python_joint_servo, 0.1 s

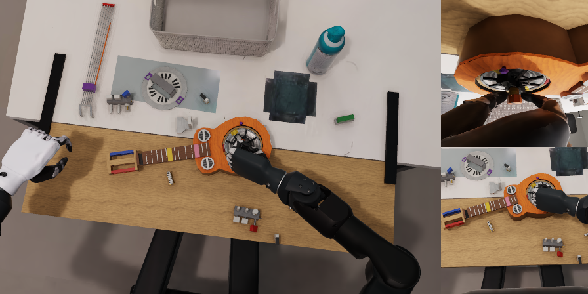R joints -63 -42 81 10 -89 -2 -18, 508 -62 66, 70 15 -70, -21 98 0, 17, tips -16 96 167, -15 140 177, -33 104 137, -39 104 115, -53 104 115. L joints -17 55 5 -21 23 4 -45, 405 331 175, 5 -52 -85, 91 -33 25, 20, tips 42 110 147, 41 159 145, 50 116 106, 63 116 91, 86 113 82. Camera 297 -33 1038, 20 3 -98, 14 -99 0
right.servo_j([-1.096, -0.736, 1.413, 0.178, -1.547, -0.036, -0.322])
right.gripper.move(0.017)
right.move_thumb(-0.016, 0.096, 0.167)
right.move_index(-0.015, 0.140, 0.177)
right.move_middle(-0.033, 0.104, 0.137)
right.move_ring(-0.039, 0.104, 0.115)
right.move_little(-0.053, 0.104, 0.115)
left.servo_j([-0.303, 0.965, 0.090, -0.361, 0.398, 0.078, -0.787])
left.gripper.move(0.020)
left.move_thumb(0.042, 0.110, 0.147)
left.move_index(0.041, 0.159, 0.145)
left.move_middle(0.050, 0.116, 0.106)
left.move_ring(0.063, 0.116, 0.091)
left.move_little(0.086, 0.113, 0.082)

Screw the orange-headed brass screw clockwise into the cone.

right.servo_j([-1.054, -0.728, 1.387, 0.050, -1.519, 0.017, -0.040])
right.gripper.move(0.000)
left.gripper.move(0.022)
left.move_thumb(0.042, 0.111, 0.147)
left.move_index(0.041, 0.158, 0.145)
